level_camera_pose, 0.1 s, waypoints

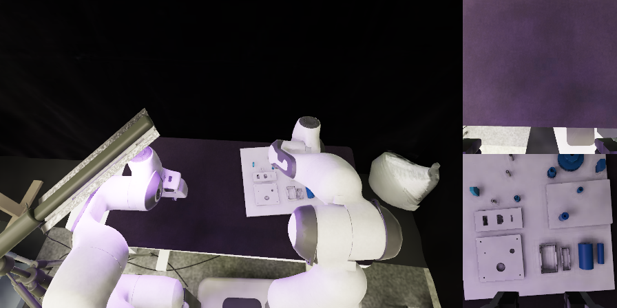R 240 989 602, -1 100 -2, 100 1 -2, 33. L -277 911 435, -1 100 0, 100 1 -7, 78. Camera 1215, -2 83 56, 100 3 0
R560747400499600498600501498033 L431728359499600500600501493078

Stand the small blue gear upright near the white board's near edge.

R563755414498600497600502493033
